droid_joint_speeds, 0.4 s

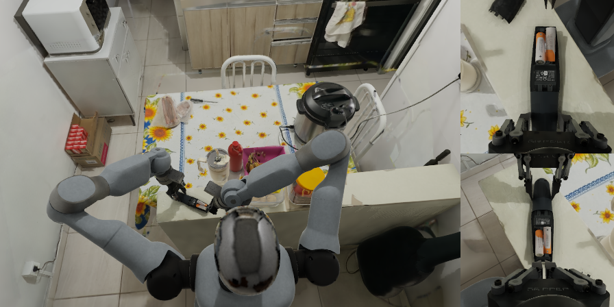R joints -128 -78 93 124 143 -23 36, 304 114 69, 21 36 -91, 87 -50 0, 5. L joints 115 41 -54 -107 -35 1 55, 379 239 15, -11 -18 -98, -86 50 0, 41. Camera -128 30 1229, 51 -2 -86, -7 -100 -2

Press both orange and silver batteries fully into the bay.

[-0.13, -0.08, -0.06, -0.03, -0.09, 0.10, 0.04, 0.96, 0.00, 0.00, 0.00, 0.00, 0.00, 0.00, 0.00, 0.73]
